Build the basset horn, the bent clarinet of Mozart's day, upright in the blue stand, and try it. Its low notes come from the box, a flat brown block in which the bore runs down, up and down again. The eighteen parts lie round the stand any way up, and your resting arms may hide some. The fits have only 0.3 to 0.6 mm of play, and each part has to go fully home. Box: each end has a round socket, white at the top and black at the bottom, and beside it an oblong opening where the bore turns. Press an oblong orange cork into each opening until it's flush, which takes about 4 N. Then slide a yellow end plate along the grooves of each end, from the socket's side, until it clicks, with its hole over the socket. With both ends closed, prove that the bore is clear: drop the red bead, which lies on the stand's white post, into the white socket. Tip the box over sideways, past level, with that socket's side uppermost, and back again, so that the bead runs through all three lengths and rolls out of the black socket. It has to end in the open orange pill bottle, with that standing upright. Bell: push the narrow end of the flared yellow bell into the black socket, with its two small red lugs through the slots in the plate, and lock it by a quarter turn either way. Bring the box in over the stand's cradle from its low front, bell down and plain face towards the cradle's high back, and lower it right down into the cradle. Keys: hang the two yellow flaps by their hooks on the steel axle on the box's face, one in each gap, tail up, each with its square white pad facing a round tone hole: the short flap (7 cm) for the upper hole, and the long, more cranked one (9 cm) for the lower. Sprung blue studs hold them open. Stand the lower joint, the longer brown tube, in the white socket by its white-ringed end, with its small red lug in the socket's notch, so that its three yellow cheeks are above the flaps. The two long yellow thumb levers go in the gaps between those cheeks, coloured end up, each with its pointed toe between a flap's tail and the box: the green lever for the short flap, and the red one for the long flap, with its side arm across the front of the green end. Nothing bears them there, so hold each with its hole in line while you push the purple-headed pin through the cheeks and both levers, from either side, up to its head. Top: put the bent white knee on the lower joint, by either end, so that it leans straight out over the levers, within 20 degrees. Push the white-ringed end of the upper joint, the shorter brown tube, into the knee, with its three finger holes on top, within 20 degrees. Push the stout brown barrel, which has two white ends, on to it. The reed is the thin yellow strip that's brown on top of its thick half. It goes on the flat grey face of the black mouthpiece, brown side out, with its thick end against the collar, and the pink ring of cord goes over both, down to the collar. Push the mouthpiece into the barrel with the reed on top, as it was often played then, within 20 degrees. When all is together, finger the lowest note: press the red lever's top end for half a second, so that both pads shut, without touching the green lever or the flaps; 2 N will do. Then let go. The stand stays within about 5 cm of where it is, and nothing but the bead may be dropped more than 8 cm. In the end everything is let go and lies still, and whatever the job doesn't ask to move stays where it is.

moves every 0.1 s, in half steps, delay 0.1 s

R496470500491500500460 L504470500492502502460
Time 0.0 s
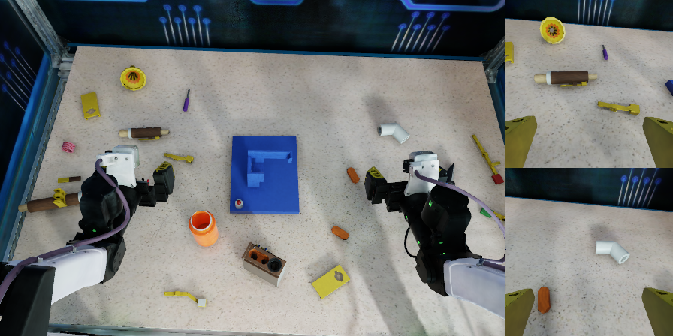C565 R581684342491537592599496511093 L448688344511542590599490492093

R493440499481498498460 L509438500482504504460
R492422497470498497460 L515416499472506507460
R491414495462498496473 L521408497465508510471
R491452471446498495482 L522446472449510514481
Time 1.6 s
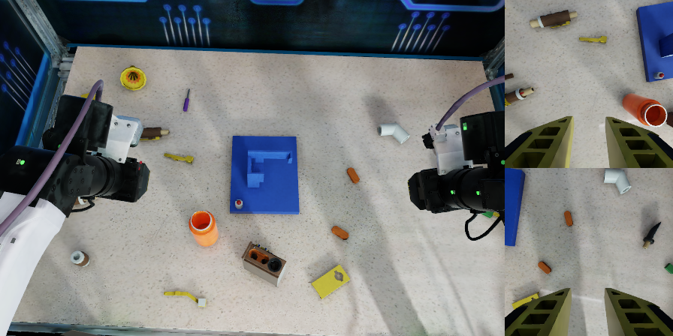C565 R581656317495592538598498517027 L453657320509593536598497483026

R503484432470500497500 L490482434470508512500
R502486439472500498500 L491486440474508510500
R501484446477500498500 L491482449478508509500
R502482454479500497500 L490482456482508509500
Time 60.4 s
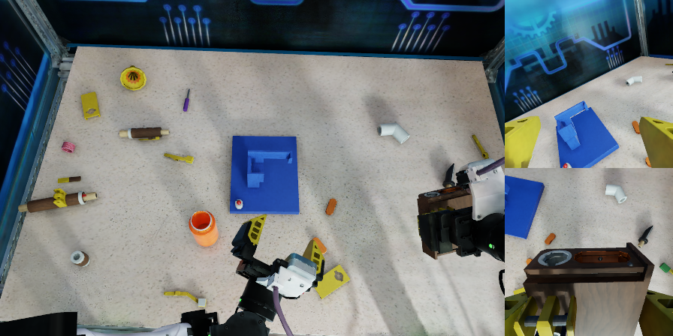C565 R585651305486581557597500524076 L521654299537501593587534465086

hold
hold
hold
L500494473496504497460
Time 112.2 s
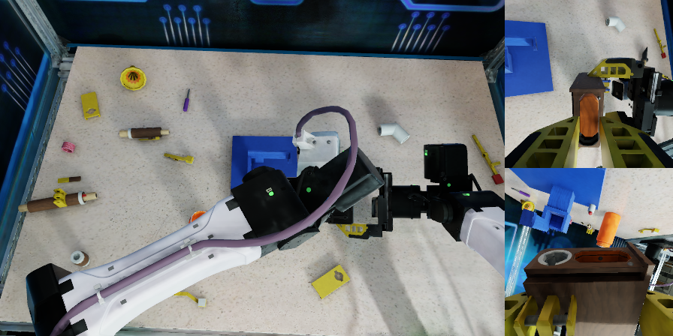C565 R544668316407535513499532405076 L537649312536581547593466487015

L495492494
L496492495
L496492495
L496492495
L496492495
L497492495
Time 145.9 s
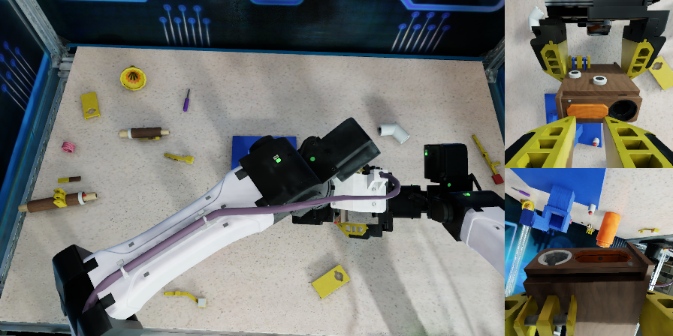C565 R544668316407535513499533406076 L536653314535589529498532405022

L507506505
L507508505
L509508505
L509508505
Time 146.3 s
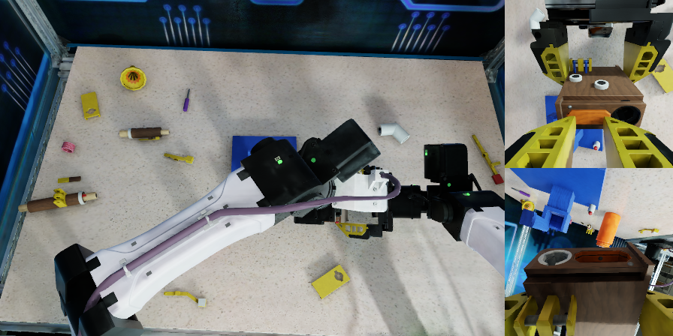C565 R544668316407535513499533405076 L537654314536589530498532405022

L510512506
R499496498 L509510505
R497494499 L507508505
R497494499 L506506504
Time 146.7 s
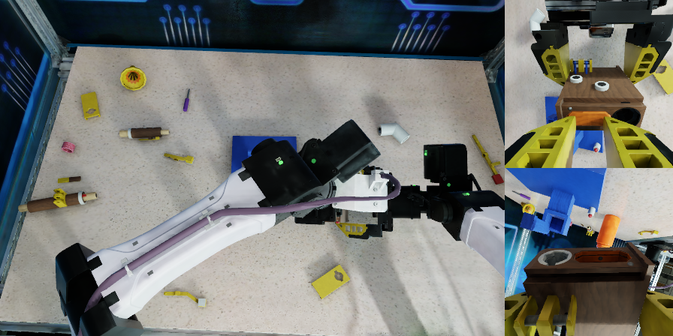C565 R544669316408536514499532405076 L538655314536588530498533405022

R497494499 L506506504
R499494498 L506506504
R499494498 L506506504
R499494498 L506506504
R497494499 L506506504
R497494499 L505504502
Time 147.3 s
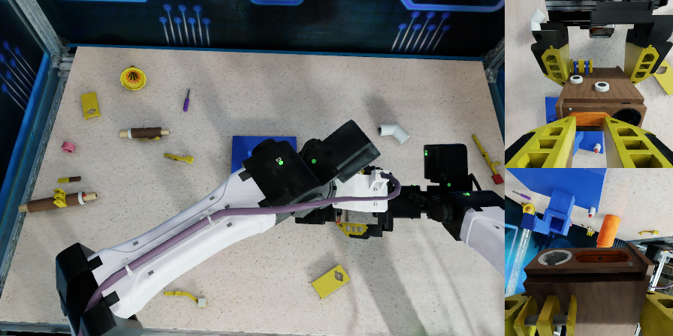C565 R545669317408536514498532405076 L538655315536588530498533406022

R497494499 L504504503
R497494499 L503506501
R499496498 L501506502
R499496498 L500506500
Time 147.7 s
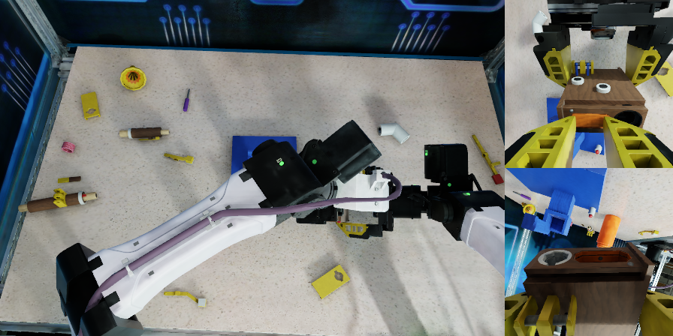C565 R545669317408536514498532405076 L538655315537588531499534406022

R499496498 L500506500
R499496498 L500506500
R499496498 L500506500
R499496498 L500506500
R499496498 L500506500
R499496498 L500506500
R500498500 L494476501497498499535
R500500500500500500490 L487448500496496500535
R500502500 L482436500493496499519
R499506498 L485434538488484494500
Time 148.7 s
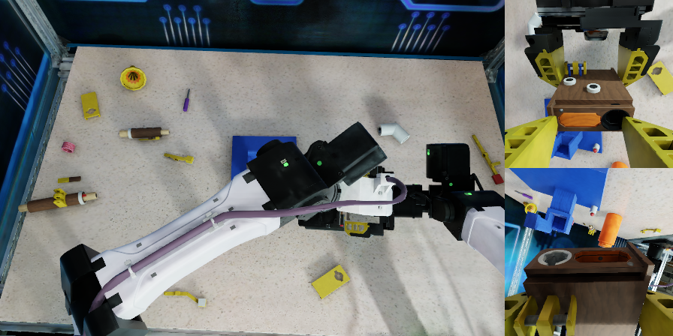C565 R545668317407534514497532405076 L540652313537588530497533406056

R500512500 L481454558477472498500
R502516504500504491490 L483486515468468502500
R502516504500504491490 L478520450458470509500
R503518505500504491490 L470530397453478514500
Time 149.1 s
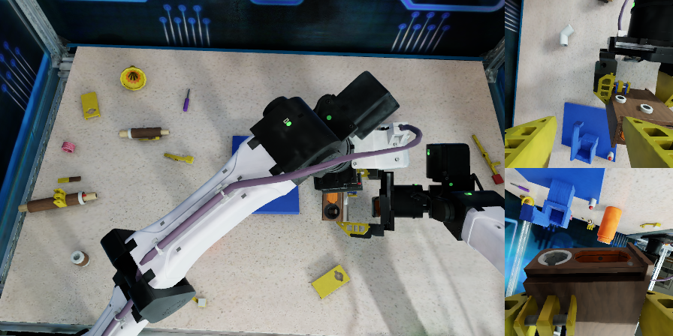C565 R544667316406531512498532405076 L543645325538587533510531406057

R504518505500504491490 L484510379460482508500
R504516505500504491490 L489504381464482504500
R504516505500504491490 L482502384467478505500
R518500505499504494490 L470492383470478503500
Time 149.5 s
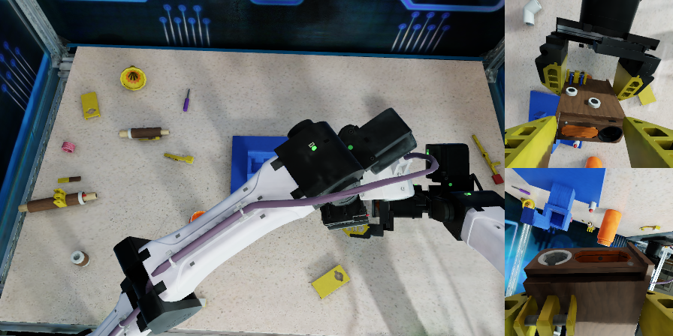C565 R545668317407533513498532405076 L543652310529593521516517403057

R533484504 L470478381474480501500
R546470504499502498490 L467468385478480500500
R529450519501500497490 L464466393481480498500
R505440524499498498490 L456472395482478500500
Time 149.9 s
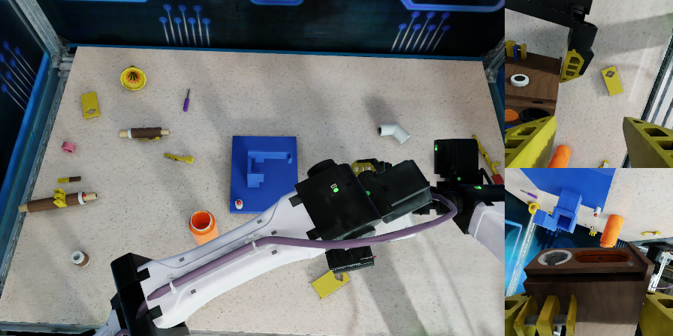C565 R549665319408536517497536407076 L542656294522597513521509403057

R483436528495496498490 L453474398485478501500
R474440528492498497490 L457476405486478498500
R472444529489500496490 L455482411488476499500
R473446531487504495490 L452488414487474502500
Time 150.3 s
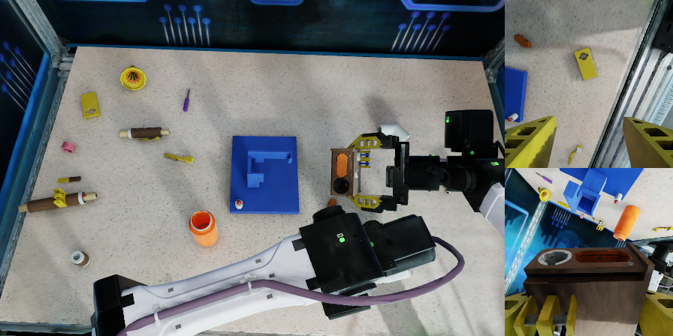C565 R546652325408535517500544410076 L538659278515598508527504404057

R477444535488506497490 L461498423488472503500
R481442538489508496490 L469508431490470507500
R485444538489510496490 L471516439491468509500
R497446544492510497490 L492518475493470508500
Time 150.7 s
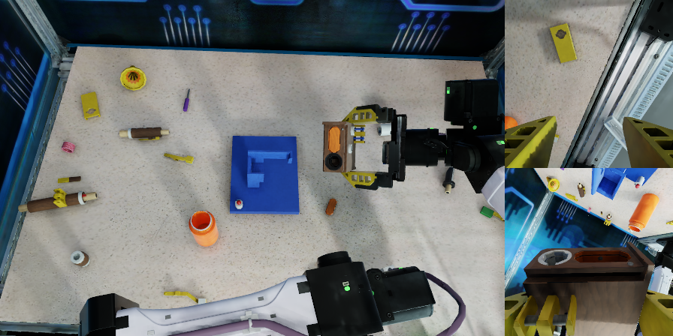C565 R542639330408535519500548412076 L535664265509600505535501406057

R507448548494512496490 L514522511495472507500
R516450552496512497490 L534528539495474507500
R529454555498512496490 L544536554495478507500
R538458557500512496490 L539532563494480505500
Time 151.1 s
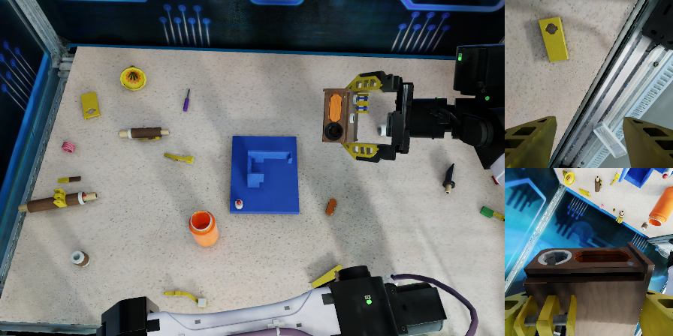C565 R541627337409534523499553415076 L539671265504600504543501410057

R551462560502514495490 L533522564495484504500
R564472558505514493490 L528522562495488503500
R569480556507512492490 L520528559494490505500
R572484552509510491490 L512534557493492508500
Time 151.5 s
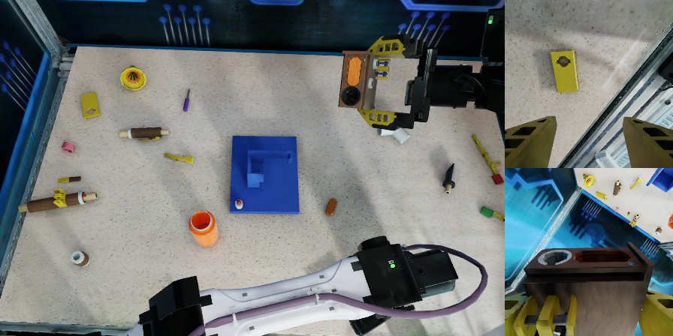C565 R548617346411533530494559420076 L548680275504600504550501414057

R579490549509510491490 L507534552491494509500
R583494542509508491490 L498532547491496509500
R582498536509506491490 L490526538491498509500
R585502530509506491490 L483522524491498509500
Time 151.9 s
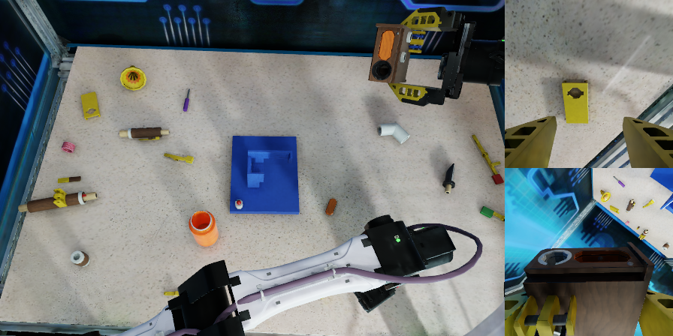C565 R560612354415534539493567426076 L554689285503600504554502416057

R585508525508504494490 L481520511492500506500
R585510519506504495490 L484520503492500506500
R586516517504504498490 L484514499493500503500
R586524512503504501490 L484502499493500503500
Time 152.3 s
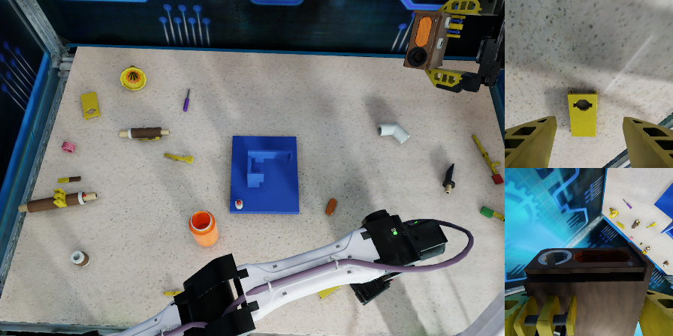C565 R574611360419535547493574433076 L554694287501600504554502416057

R584530508501504502490 L482498500493500503500
R572550503491506509490 L484486499493500503500
R560568500483506515490 L482486500493500503500
R543576497478506519490 L481486498493500503500
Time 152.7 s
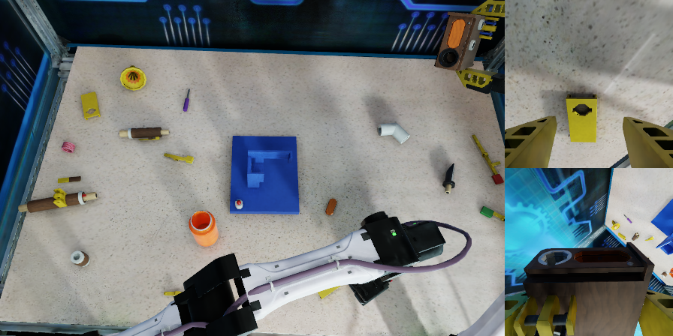C565 R587615361422536552490574434076 L554696288501600503554502416057

R515570484482504518490 L481488498493498503500
R491550473486504518490 L483488497495498504500
R476534463489504519490 L485488496
R470522461491504518490 L491488495
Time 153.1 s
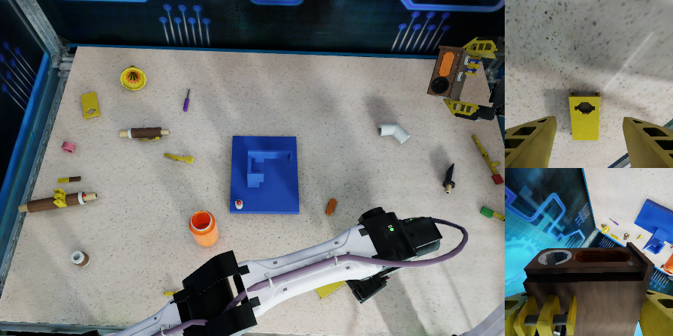C565 R590634360421539548482559422076 L552696288500600501554501416057

R468526460491504518490 L496488497
R463534460489502519490 L499488498
R459540457485502520490 L504488500
R460540455485502519490 L504488500
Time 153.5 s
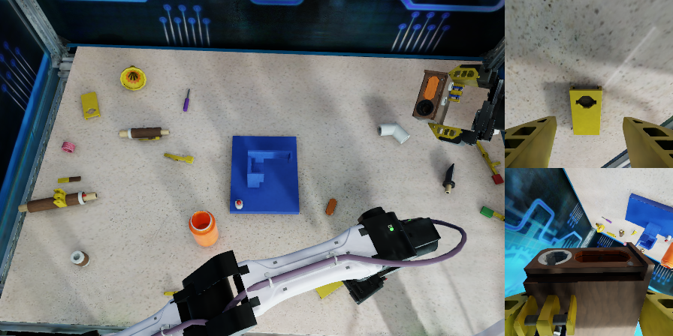C565 R585643353420539546477551417076 L551696287498600500554501416057

R460536453486502518490 L504488500
R462530454488502517490 L504488500
R468524457490502516490 L505488502
R474516464493502512490 L504488500
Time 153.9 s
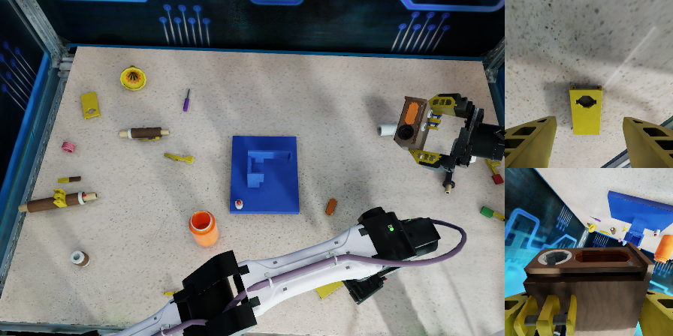C565 R579653345419539544473541413076 L551696287498600500554501416057

R482506476496500511490 L504490500
R482502477496500511490 L504490500
R485502478496500511490 L504494503
R483504475494500510490
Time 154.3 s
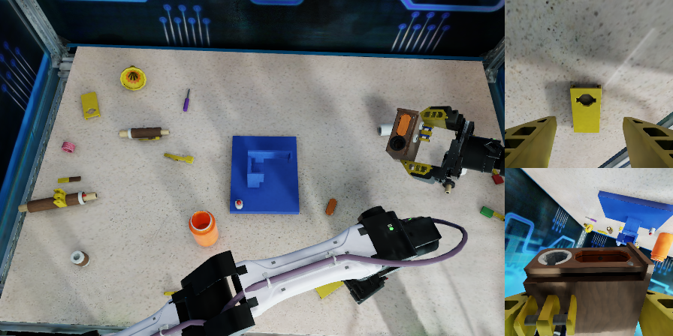C565 R577656342418538543471538412076 L551694287499600500554501416057

R484502477494500510490
R485500478495500509490
R487502477495500509490
R487502477495500509490
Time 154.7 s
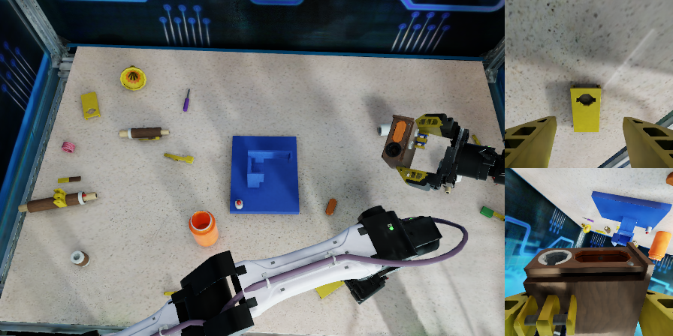C565 R575658339418538543470535411076 L551694287499600500554501416057

R488502479495500509490
R490498483497500508490
R492494488497498508490
R493490490499498507490
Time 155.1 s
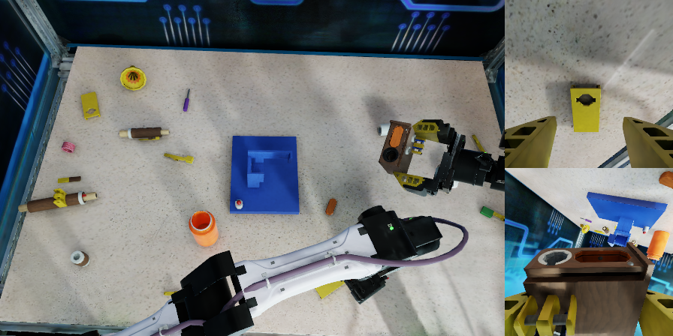C565 R574660338418538543469534411076 L551694288500600501554501416057

R493490490499498507490
R493490490499498507490
R493490490499498507490
R493492490499498507490
R496494491
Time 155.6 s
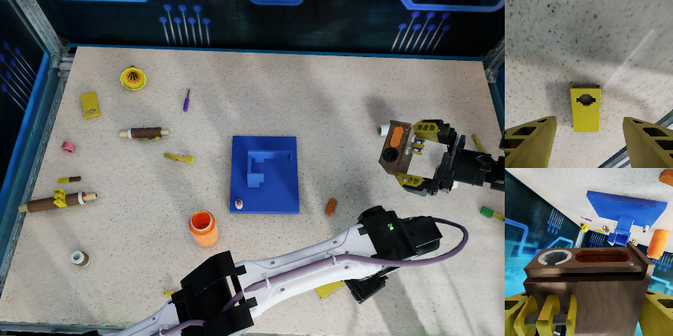C565 R574659337417537542469533411076 L551694288500600501554501416057

R497496495
hold
hold
hold
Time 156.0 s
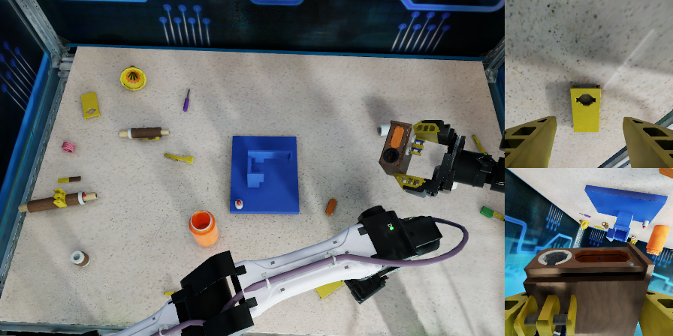C565 R573659337416535542469533411076 L551694288500600501554501416057

hold
L498512501
L499520503
L498532505
L495544507499500503500
L494538505
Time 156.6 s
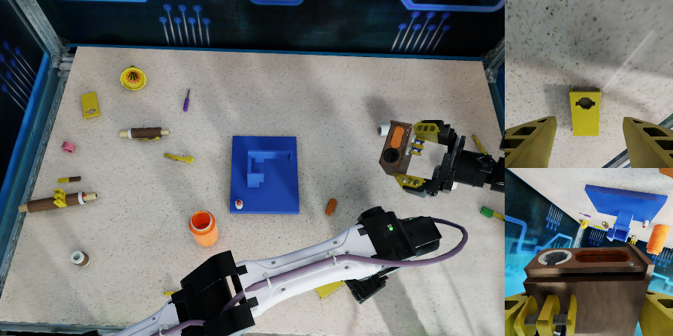C565 R573659337416535542469533411076 L552695288500600501554501416057

L496534506
L496534506
L494534505
L492532506
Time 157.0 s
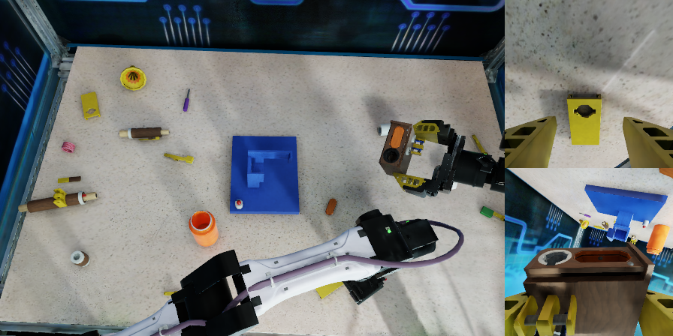C565 R573659337416535542469533411076 L552698288500600501554501416057

L492534506
L491532504
L491532504
L494532505
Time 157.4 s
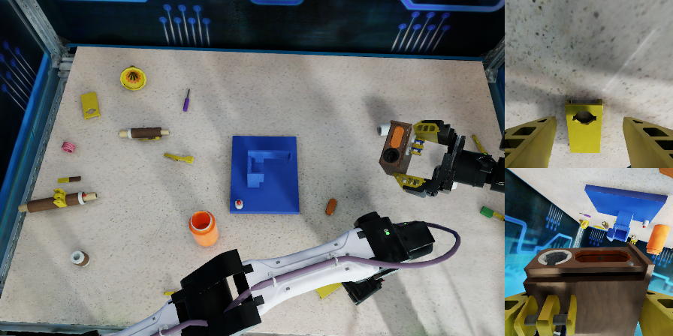C565 R573659337416535542469533411076 L552701288500600501554500416057

L491530504
L491524504
L491522504
L489520505
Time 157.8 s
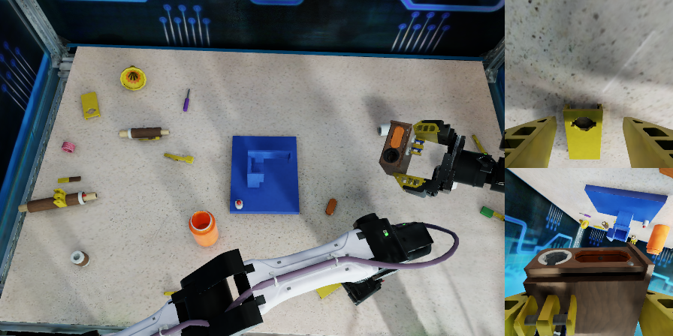C565 R573659337416535542469533411076 L552702288501600501554500416057

L488520503
L490516503
L495510503
hold
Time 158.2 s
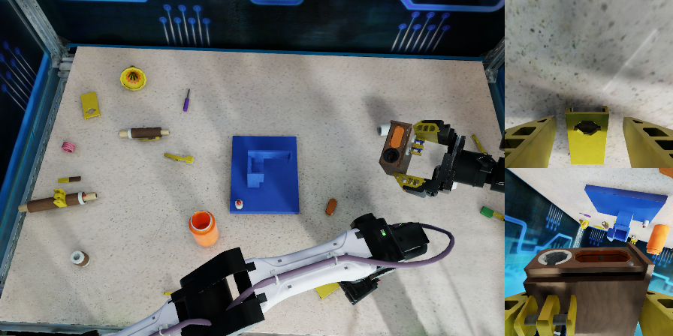C565 R573659337416535542469532411076 L551704288499600500555501416057

hold
hold
hold
hold
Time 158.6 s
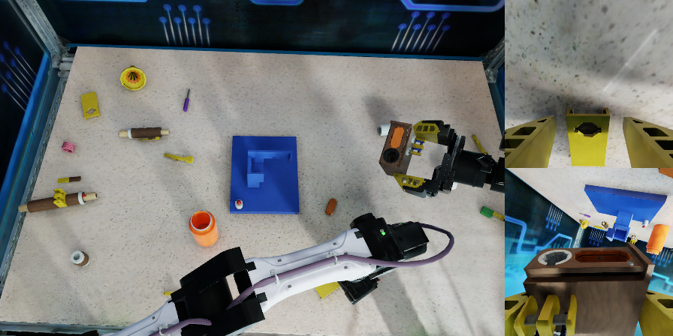C565 R573659337416535542469532411076 L551705288500600500554501416057

L497502499499500503460
L497502499499500503460
L497502499499500503462
L497500499499500503466
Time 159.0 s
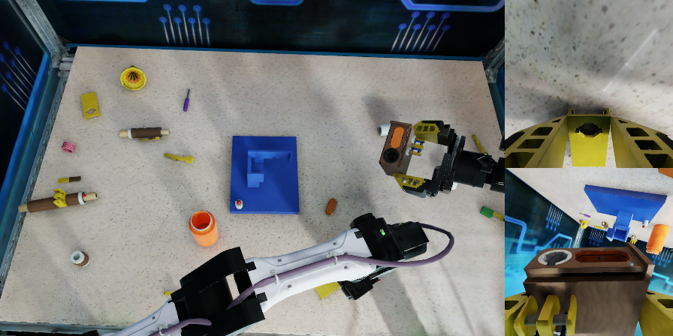C565 R573659337416535542469532411076 L551705288500600500554501416035

L497500499499500503466
L499500498499500503466
L499500498
L500502500
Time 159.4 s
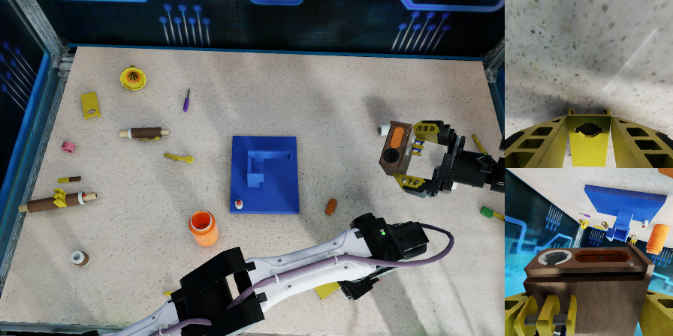C565 R573659337416535542469532411076 L551704288499600500554501416035

hold
L497504499
hold
hold
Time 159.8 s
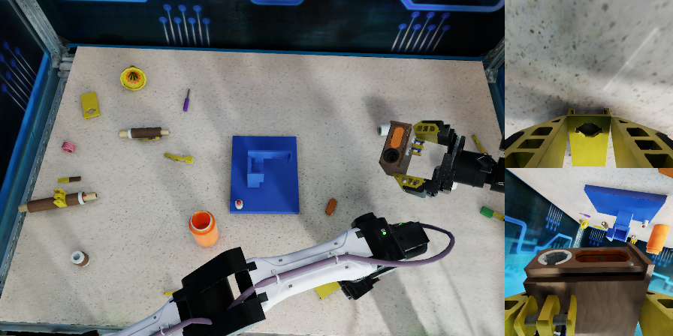C565 R573659337416535542469532411076 L551705288499600500554501416035

hold
L501470497
L502440495
R501502502 L502430495501500497490
L492422484506514495490
L480422472513526496490
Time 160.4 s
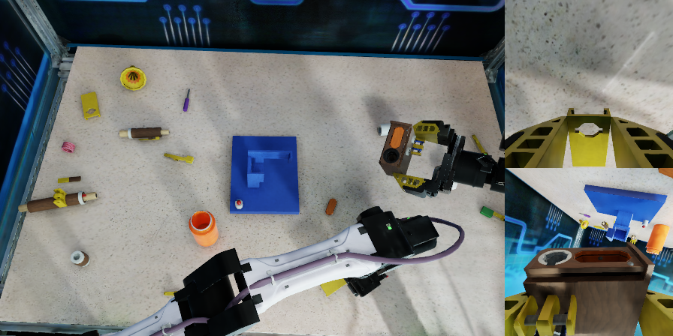C565 R573659337416535542469532411076 L553698289500600501554500416035

L482426476513526496490
L486404476523532487490
L489398477529538482490
L485404478534542479490
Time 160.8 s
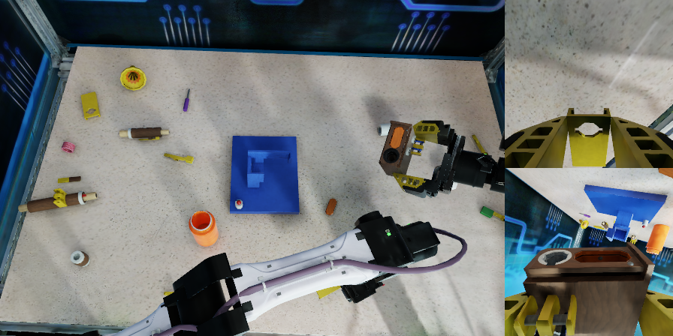C565 R573659337416535542469532411076 L548692286499600503544504410035

L499408485539546475490
R472504498497492490490 L511420490540546472490
R441508493492484479490 L517428494542544473490
R442508495494484478490 L520442499535532476490
